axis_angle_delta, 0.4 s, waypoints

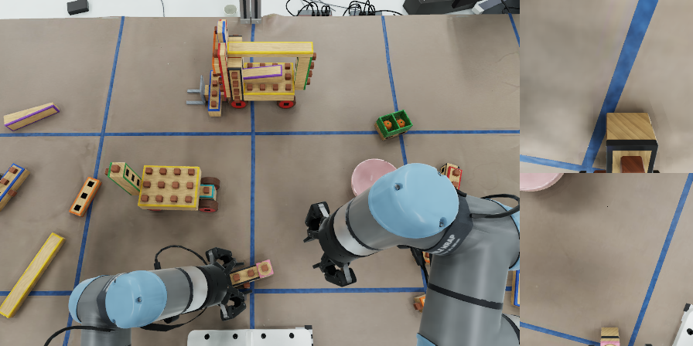R 265 -126 168, -6 20 -98, -96 -27 0, 46. L 226 15 23, 13 -48 -87, 96 27 0, 58. Camera 186 -21 805, 35 -1 -94, -2 -100 0

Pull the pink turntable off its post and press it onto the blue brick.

right position: -1.3 6.4 -4.2; gripper: 4.6
left rotation: -0.92 -0.02 0.38 0.1; gripper: 0.7
